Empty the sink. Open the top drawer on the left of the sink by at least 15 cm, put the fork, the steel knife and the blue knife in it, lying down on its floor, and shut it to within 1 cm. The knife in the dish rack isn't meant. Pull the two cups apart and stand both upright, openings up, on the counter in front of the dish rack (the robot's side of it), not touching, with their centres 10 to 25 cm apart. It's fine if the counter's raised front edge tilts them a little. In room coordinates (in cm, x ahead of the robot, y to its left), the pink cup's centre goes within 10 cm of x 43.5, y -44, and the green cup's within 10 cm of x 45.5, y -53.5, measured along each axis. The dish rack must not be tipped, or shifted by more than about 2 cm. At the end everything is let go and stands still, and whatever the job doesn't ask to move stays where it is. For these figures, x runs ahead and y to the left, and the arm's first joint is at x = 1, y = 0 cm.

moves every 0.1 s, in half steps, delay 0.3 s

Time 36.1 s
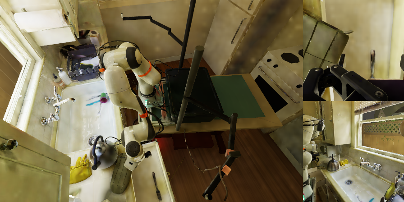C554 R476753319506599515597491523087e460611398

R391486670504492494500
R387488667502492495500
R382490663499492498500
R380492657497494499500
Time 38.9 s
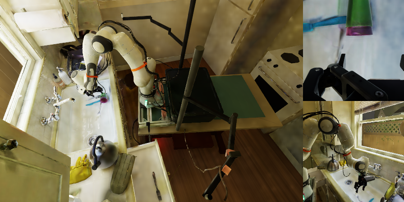C554 R367777466522596517593474525087e427622455

R487518511494492500500
R491510505494492500500
R496506501494494500500
R498504501494494500500
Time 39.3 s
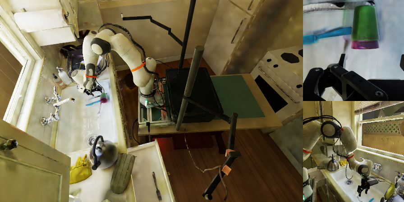C554 R363782472522596516593474526087e423628459

R500504500494494500500
R500504500494494500500
R502504499496496499500
R499504496
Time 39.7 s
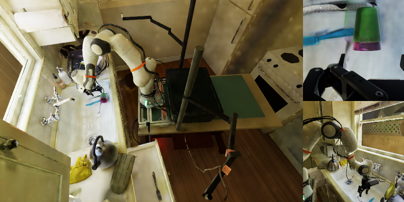C554 R362783472522596516593474526087e423629459

R498502494
R498502494
R499500496
hold
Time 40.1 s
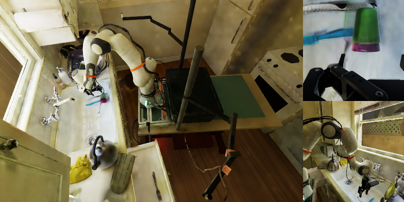C554 R362783473522596515592474529087e423629460

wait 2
R503510497499500496500
R504520492499500492500
R512550485501498478500
R518576479503498465500
R523596481503498465500
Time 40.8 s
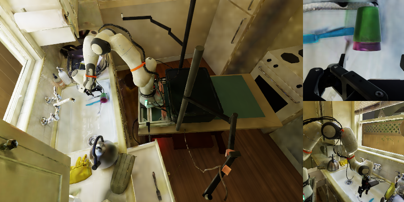C554 R362784472523596514592474529087e422631460

R523610488504498469500
R525604498503498480500
R527590510504498488500
R521564518506498494500
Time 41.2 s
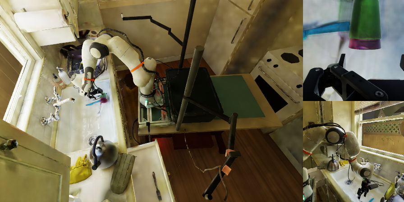C554 R366795469536592514587461530087e417640461

R514542521506498498500
R504528518506496500500
R502520516506496500500
R501516515506496500500
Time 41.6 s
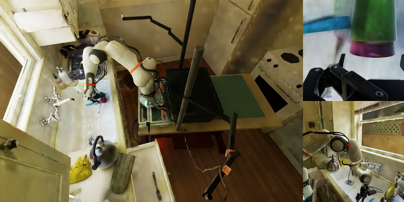C554 R371807469541590513585457530087e413649461

R501514515506494500500
R502512512506494500500
R502512512507494502500
R500508513507494502500
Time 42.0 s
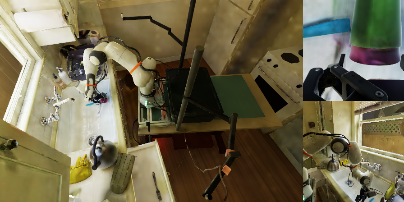C554 R372810470542590512585457529087e412652462

R500506513507496502500
R500502513506496500500
R500500511506496500500
R500500511506496500500
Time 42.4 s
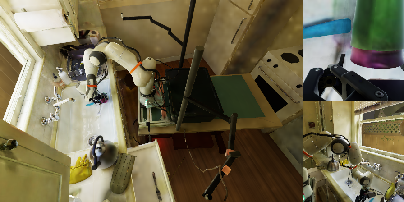C554 R372811470541590512585457530087e412653462

R500500511506496500500
R499500509506496500500
R498500507506498500500
hold
hold
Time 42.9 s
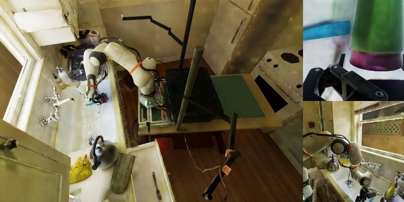C554 R372812471541590514585456530087e411653461

hold
hold
hold
hold
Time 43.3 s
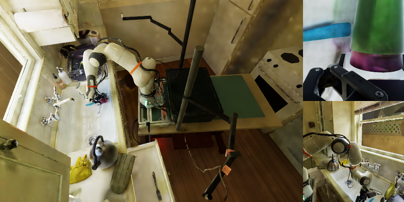C554 R372812471541590516584456531087e411653460

hold
hold
R501500497498500501460
R501500497498500501460
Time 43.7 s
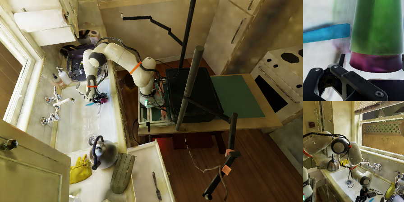C554 R372812472541590517585456529087e411653460

R501500497498500501460
R501500497498500501460
R501500497498500501460
R501500497498500501460
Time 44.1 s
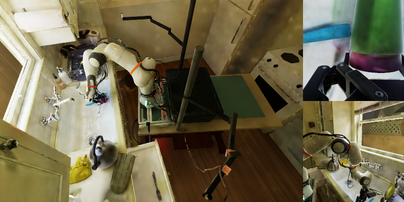C554 R372812472541590517585456529075e411653460

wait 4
R504498492
R504498486
R507496476
R510494467
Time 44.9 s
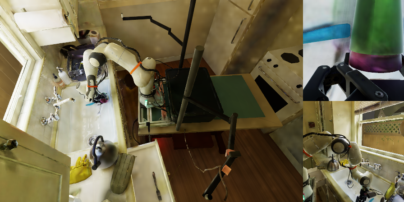C554 R372812472541590516585456529075e411653460

R517492452
R521490440
R524486430
R523482428503500501490
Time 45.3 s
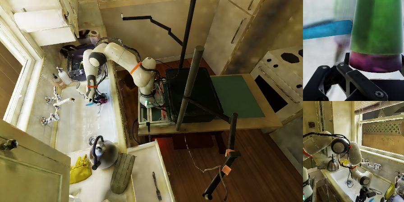C554 R372812469540590515585457530075e411653460

R518468426501500510490
R514456425500502519490
R502422446500504523490
R495394468500506525490
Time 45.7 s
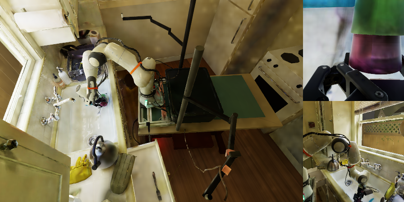C554 R374812459539591513586458531075e411651458

R492380488500506523490
R493380498501504521490
R498396501500504517490
R503414501500504513490
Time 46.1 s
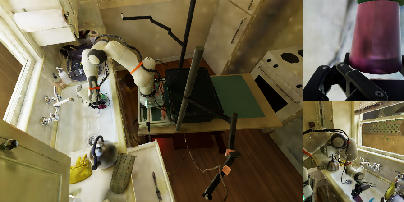C554 R371804449526596510591472530075e414642455

R507436502501504508490
R509454501500504506490
R509468501
R508478504
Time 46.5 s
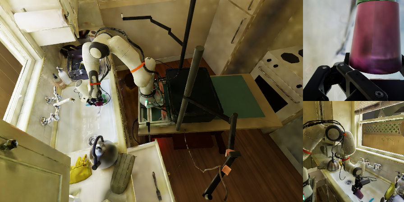C554 R369791449518598509593480530075e420631455

R506484504
R506486504
R504486505
R504486505
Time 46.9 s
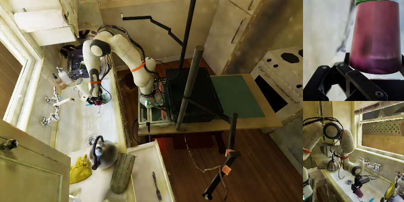C554 R370789448516598508594482529075e422628455

R503486503
R503488503
R503492503
R503496503
hold
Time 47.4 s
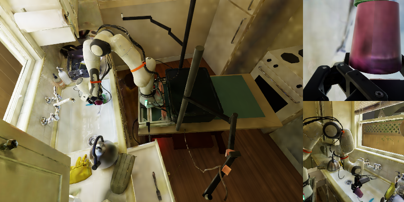C554 R370788449516598508594482528075e422628455

hold
hold
hold
hold
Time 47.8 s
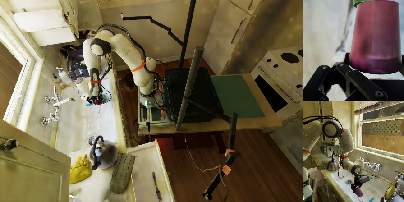C554 R370787449516598508594482528075e423627454

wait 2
R496492508498506501490
R497482516495510504490
R496454537486524509490
R499430556479534514490
R503404575473542518490
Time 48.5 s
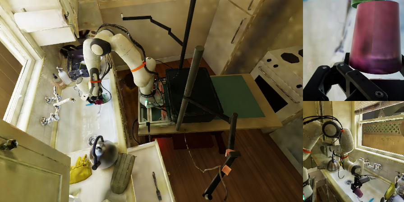C554 R371787450517598508595482527075e424626455

R506388589468548524490
R510384594467550527490
R513384595467552527490
R515394597469552526490
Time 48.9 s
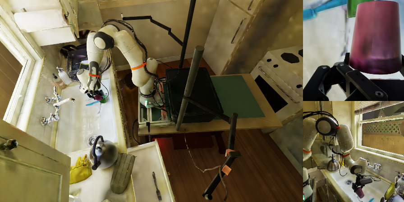C554 R369776460511599493599490505075e434620465

R518404598469552526490
R523418602469550526490
R527428605469550526490
R532442614471550525490
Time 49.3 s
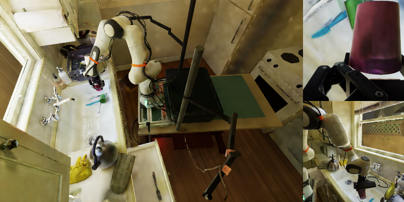C554 R370761474496597476598499478075e449612474

R533452618471552525490
R538466625469552526490
R539476628469552526490
R529486630466552529490e577534568
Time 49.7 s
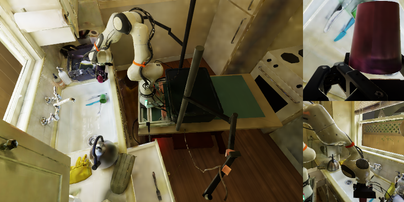C554 R375749494473590465585504447075e466608481

R517490632465552534490
R497492628466548542490
R483498627468546547490
R466504618468542554490
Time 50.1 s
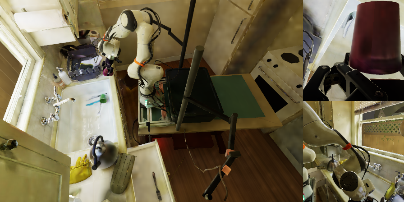C554 R384746513453580462565502424075e478610488

R450508611470540559490
R440510600475536560490
R435510591477532561490
R429514580481528555490
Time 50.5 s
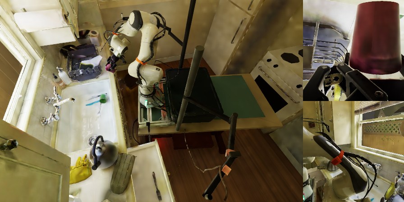C554 R384745528433565464547500412075e488618498

R424518572486526550490
R425524552491518535490
R430528535495512523490
R449530522500506513490
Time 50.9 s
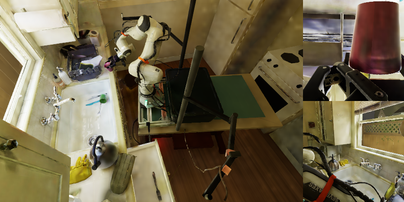C554 R376746540413539470532498405075e498636510

R464534517502504506490
R477534514505504502490
R488536513506504500490e498540513
R494538513506504500490e502538512
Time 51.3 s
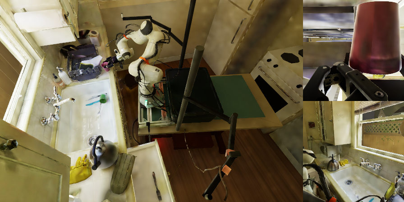C554 R369748543409529472529497404075e500647516

R495536510506502500490
R497534510
R499534509
R501534508
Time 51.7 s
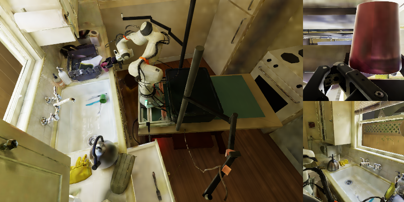C554 R368750543408529473528498404075e500650517

R500536506e508536510
R502534506e507534508
R500530506
R500524506
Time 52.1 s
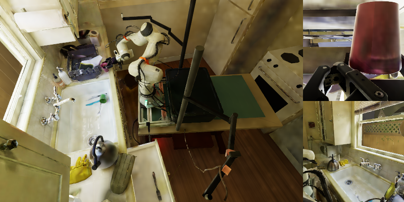C554 R368751544408528473528498404075e500652517

R501522508
R501522508
R500518506
R499512503
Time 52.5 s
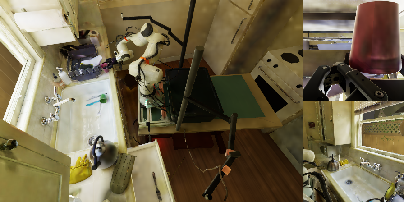C554 R368752544408529473528499404075e500654518

R501506502
R500502500
hold
hold
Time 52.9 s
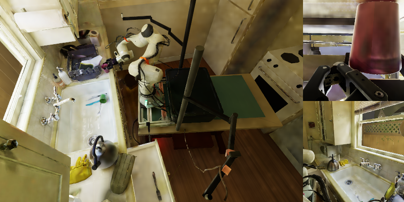C554 R368755544408529474527499404075e501655518

hold
R502500499499500498514
R502500499499500498513
R502500499499500498513
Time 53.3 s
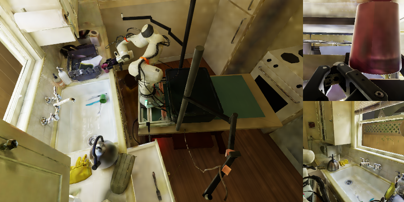C554 R367755544408529474527500404075e501656518

R502500499499500498507
R506492498500500494500
R510486499502500489500
R521466499507500472500
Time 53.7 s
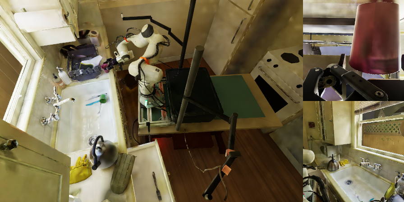C554 R368755545408529474527500404088e501656518

R533446497508498457500
R546434480513494440500
R554432462518490430500
R556448429524480424500
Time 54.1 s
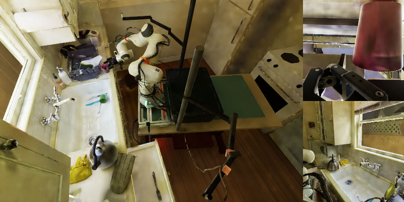C554 R368754546409534476526502403088e500652517

R555464404526476425500
R559482392529472426500
R561488389530470428500
R553494392532466434500
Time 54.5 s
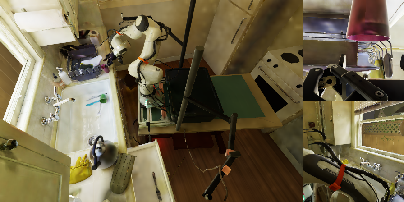C554 R372744540426561474535503406088e489628505

R543494394531464438500
R524500394530460447500
R511504392528456454500
R492512393526450461500
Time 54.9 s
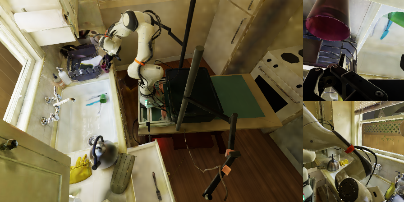C554 R377745523454585473554503416088e474612489

R480518395524448466500
R466524399522446471500
R460530404518444474500
R454538417517444475500
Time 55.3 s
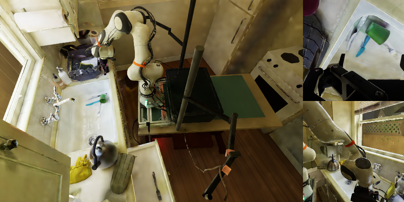C554 R375747508477594477574502432088e464607478

R450550424517444475500
R452566436515442478500
R453578445515442478500
R460590459515444478500
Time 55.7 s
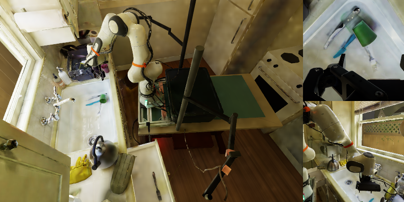C554 R369752490497599485593497464088e454609474

R466596470515446478500
R472596480514452478500
R477596489514456480500
R480588498513460483500
